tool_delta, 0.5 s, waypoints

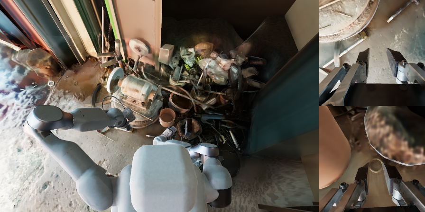R 149 1492 424, 42 76 50, 76 0 -64, 24. L -183 1234 374, 13 99 11, 67 0 -74, 29. Camera 1503, 2 92 40, 100 -2 0

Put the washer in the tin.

R597482374507463500476 L500500500500500500501
